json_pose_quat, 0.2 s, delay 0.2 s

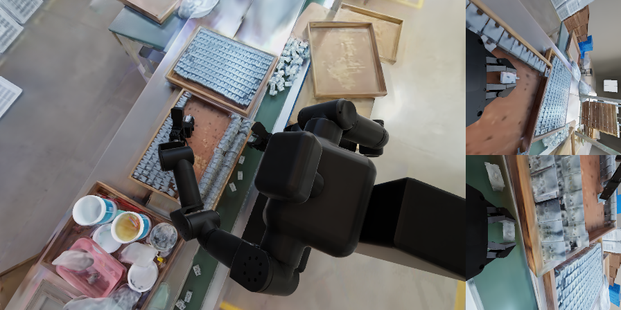R 210 -257 6, 64 -15 -75, -21 -98 1, 45. L 518 -187 120, 24 -76 -60, -95 -30 0, 26. Camera 136 148 1101, 11 -25 -96, -91 -40 0
{"right": {"position": [0.210, -0.257, 0.006], "rotation": [0.042, 0.930, -0.099, 0.351], "gripper": 0.045}, "left": {"position": [0.518, -0.187, 0.120], "rotation": [0.262, 0.722, -0.530, 0.359], "gripper": 0.026}}

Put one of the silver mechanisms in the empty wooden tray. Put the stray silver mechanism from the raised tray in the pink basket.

{"right": {"position": [0.205, -0.255, 0.017], "gripper": 0.000}, "left": {"position": [0.515, -0.175, 0.133], "gripper": 0.000}}
